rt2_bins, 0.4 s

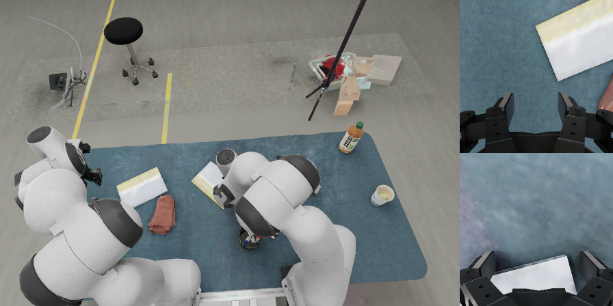R 441 -28 9, 12 -17 -98, -87 -49 -3, 84. L 381 550 234, -1 0 -100, 3 -100 0, 45. Camera -108 28 1192, 52 -2 -85, -7 -100 -2

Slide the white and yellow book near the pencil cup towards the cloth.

0 139 124 131 129 133 158 3 128 128 128 128 128 128 118
